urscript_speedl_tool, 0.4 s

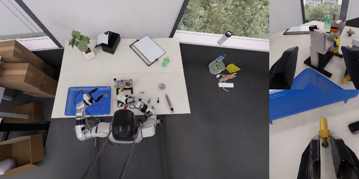R -126 1016 222, -73 65 21, 28 0 96, 14. L -251 857 247, 74 5 67, 67 1 -74, 60. Camera 1053, 1 95 30, 100 -1 0

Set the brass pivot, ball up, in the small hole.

speedl(in_tool([0.000, 0.001, -0.001, 0.00, 0.00, -0.01]), a=5) # right
rq_move(254) # right
speedl(in_tool([0.000, 0.000, 0.000, 0.00, 0.00, 0.00]), a=5) # left
rq_move(71) # left
